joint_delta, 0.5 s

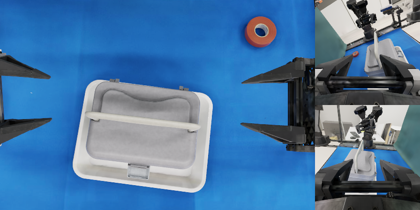R joints 24 -41 72 47 -37 -44, -36 -163 258, 3 100 -6, 99 -3 10, 64. L joints -29 -50 72 -63 -33 81, -35 184 267, 2 -100 -10, -91 2 -42, 64. Camera -154 3 792, 21 -2 -98, 1 -100 2

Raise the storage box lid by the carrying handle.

R593656495510321591500 L356594505433331656500
